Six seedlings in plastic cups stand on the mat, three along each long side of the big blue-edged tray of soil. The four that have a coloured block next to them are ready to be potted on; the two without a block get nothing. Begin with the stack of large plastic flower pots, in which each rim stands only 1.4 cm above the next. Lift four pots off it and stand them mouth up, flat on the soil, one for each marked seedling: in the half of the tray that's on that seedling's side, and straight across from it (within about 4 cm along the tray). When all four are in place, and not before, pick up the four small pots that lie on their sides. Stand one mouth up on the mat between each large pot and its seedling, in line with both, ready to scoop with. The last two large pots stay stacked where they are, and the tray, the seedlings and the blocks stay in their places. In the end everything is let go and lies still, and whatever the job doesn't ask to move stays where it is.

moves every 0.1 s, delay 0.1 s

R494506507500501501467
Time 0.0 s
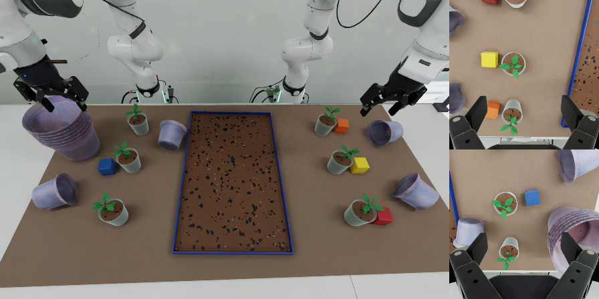C554 R392613366500600503400500498088e400561482 L616616369496600501400496493088e606562487

R488511514500502502467
R479520525500504504468
R472525535499505506484
R465529547498507509500
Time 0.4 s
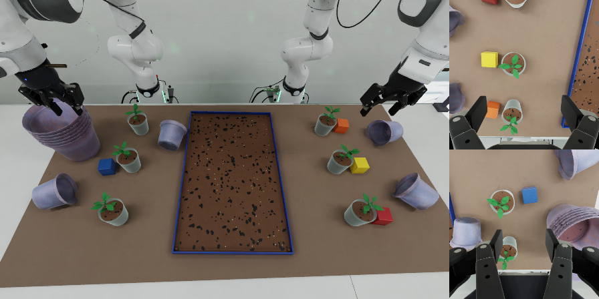C554 R389617368499600505400499499055e399561484 L616616369496600501400496493088e606562487

R463531555497509511500
R466531554496509511500
R471530551496508510500
R478528542496507508500
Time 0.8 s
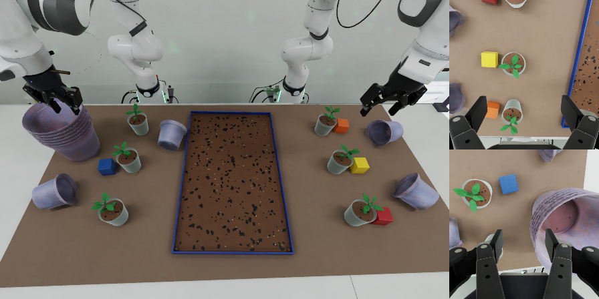C554 R379626380491599506401491507055e400559494 L616616369496600501400496493088e606562487

R483526533496506507500
R487522524496504506500
R490520519497503505500
R492516514497503504500
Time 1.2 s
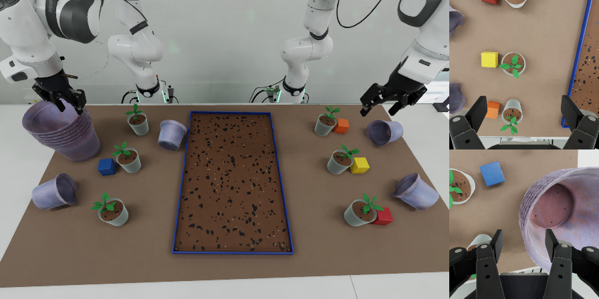C554 R374634388486599505402486512055e401559503 L616616369496600501400496493088e606562487

R493514512497503504500
R494511510497502504500
R495509509497502503500
R496507508497501503500
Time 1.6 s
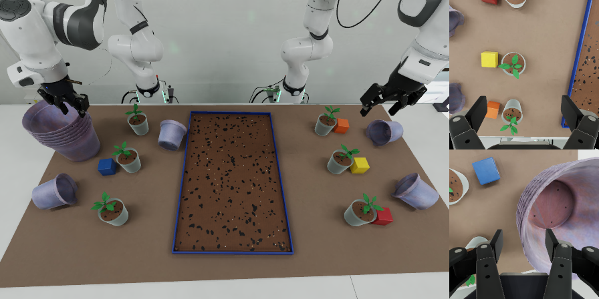C554 R373640390485599505402484513055e401559504 L616616369496600501400496493088e606562487

R496505507497501503500
R496504507497501503500
R496503507497501503500
R496503507497501503500
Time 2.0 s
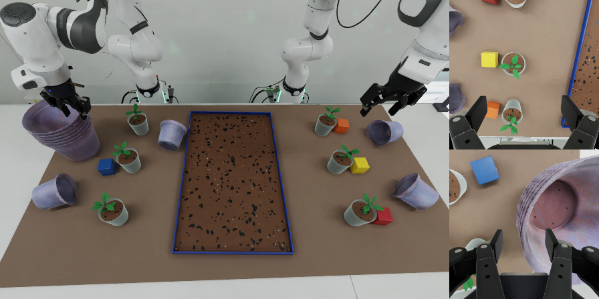C554 R373642390485599505402484513055e401559505 L616616369496600501400496493088e606562487

R497502507498501502500
R497502506498501502500
R497501506497501502500
R497500505497501502500
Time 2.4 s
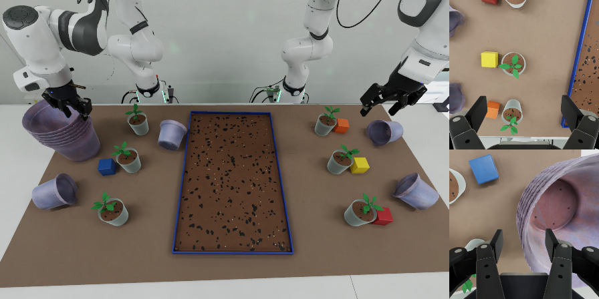C554 R373644390484599505402484513055e401559505 L616616369496600501400496493088e606562487

R496499505497502502500
R497498506498502502500
R497497505498501502500
R497497505498501502500
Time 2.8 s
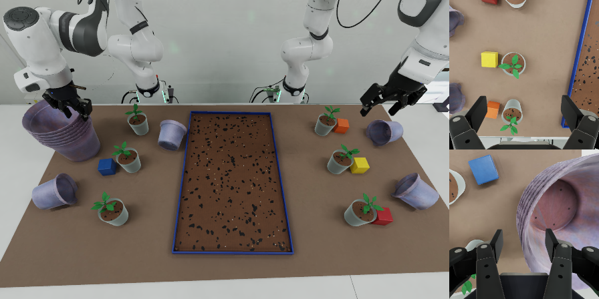C554 R373644390484599504402484513055e401559505 L616616369496600501400496493088e606562487

R497497505498501502500
R498498505
R499499503
hold
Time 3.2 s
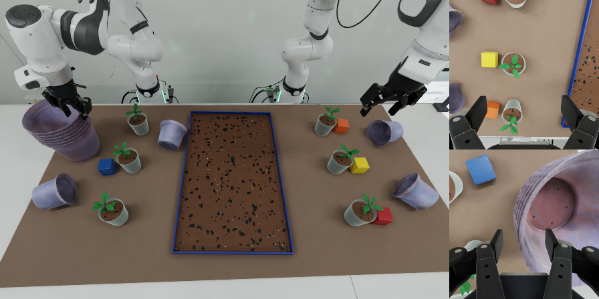C554 R372644392483598503403483515055e401559507 L616616369496600501400496493088e606562487

hold
hold
hold
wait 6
R500501498500500500460
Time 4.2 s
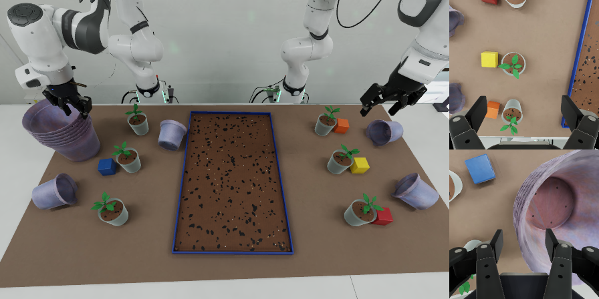C554 R372644392483598502403482515055e401559508 L616616369496600501400496493088e606562487

R500502498500500500460
R500502498500500500460
R500502498500500500464
R500502499500500500479
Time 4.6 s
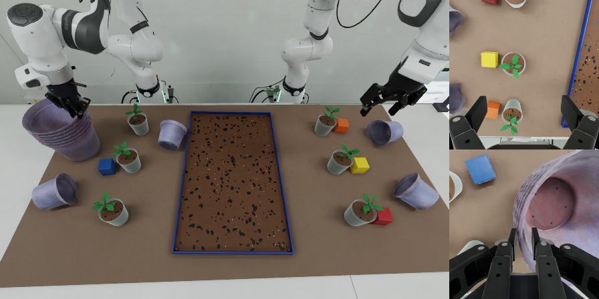C554 R372644392483598502403482515017e401559508 L616616369496600501400496493088e606562487

R500501499500500500489
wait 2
R501499499
R501497499
R501493499
R501488499
R501479499
R501470499
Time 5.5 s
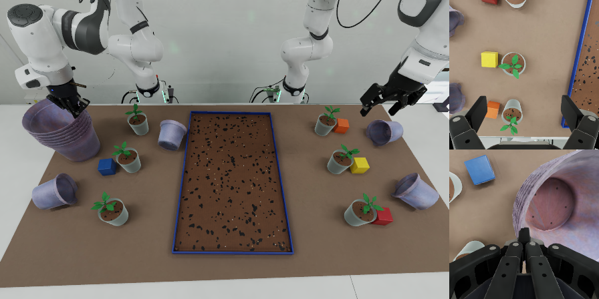C554 R372644392482598502403482515002e401559508 L616616369496600501400496493088e606562487

R501458500
R501450500
R502440502
R503434504
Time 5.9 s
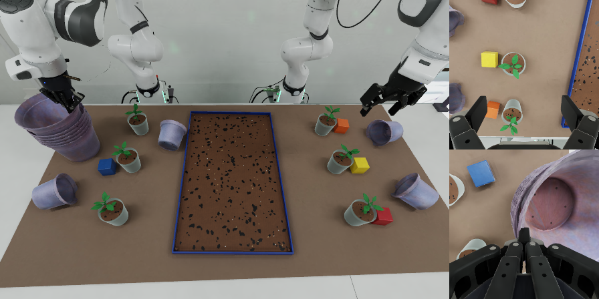C554 R371635391482598502403482516002e401559508 L616616369496600501400496493088e606562487

R503430505
R504428505501497499498
R505435505501497499498
R505444504501497499498
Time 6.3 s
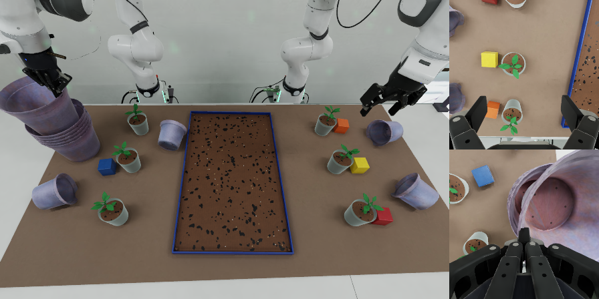C554 R370617391481598502403481518002e401559508 L616616369496600501400496493088e606562487

R506460502502497498498
R506472501502497498498
R506483500503496498498
R506490500503496498498
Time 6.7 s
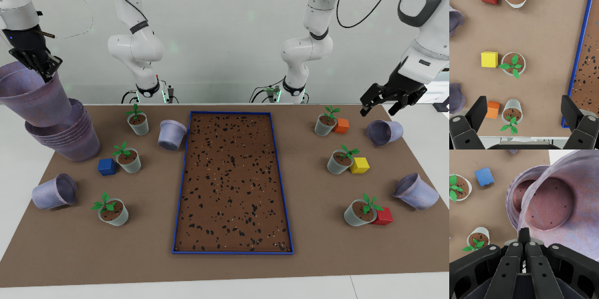C554 R370606392481598501404481518002e401559507 L616616369496600501400496493088e606562487

R506493501502496498498
R506493501502497498498
R506492502502497498498
R506492502502497498498
